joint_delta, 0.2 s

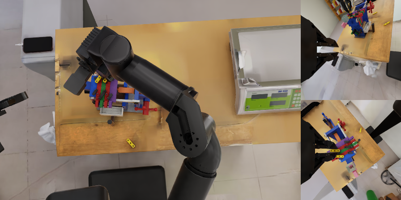R joints -127 -21 116 -80 -32 -2 83, 494 -48 220, 0 1 -100, 62 79 1, 12. L joints -118 84 -97 -118 -12 -39 -61, 438 254 220, 49 -31 -82, -11 91 -41, 21. Camera 206 -187 1113, 21 -1 -98, -6 -100 0

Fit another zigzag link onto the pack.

R503500502497502502495488 L500500500500500500500501
